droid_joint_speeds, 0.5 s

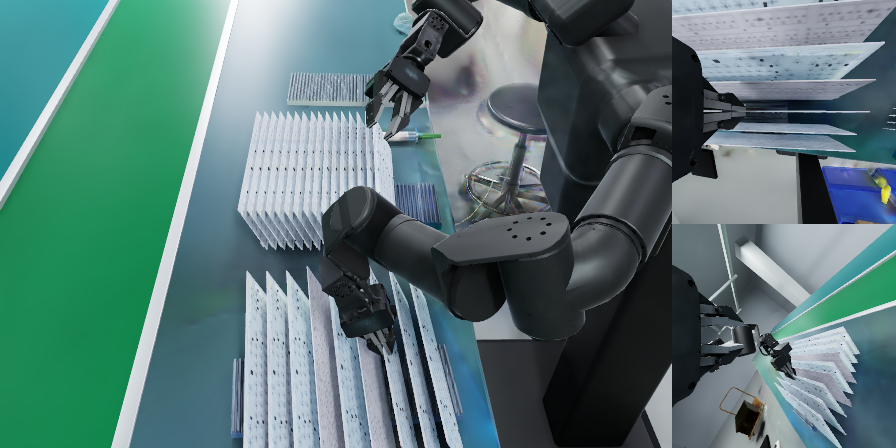R joints -67 -69 64 -150 130 -27 -6, 344 7 388, 37 88 -30, -81 15 -56, 29. L joints -97 54 -116 -113 31 58 -66, 344 253 119, -35 -3 -93, -93 -8 36, 3. Camera 431 902 983, -1 -74 -67, -100 1 0

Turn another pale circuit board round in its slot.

[0.00, 0.00, 0.00, 0.00, 0.00, 0.00, 0.00, 0.72, 0.02, 0.00, 0.00, 0.00, 0.00, 0.00, 0.02, 1.00]
